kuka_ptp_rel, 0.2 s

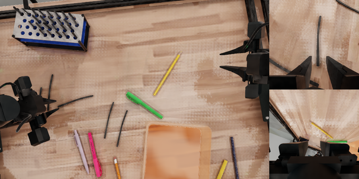R joints -52 34 17 -26 -27 -48, 124 -268 117, 24 75 -61, -94 3 -34, 30. L joints 21 55 12 -8 0 -1, 59 230 43, 16 -61 -78, -97 -26 0, 21. Camera 5 -8 699, 11 -1 -99, -11 -99 0

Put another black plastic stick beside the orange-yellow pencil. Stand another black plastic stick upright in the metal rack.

R: GRIP(29.6)
L: PTP_REL {A1 0.12, A2 5.93, A3 -1.32, A4 7.07, A5 0.11, A6 -0.14}
L: GRIP(22.3)
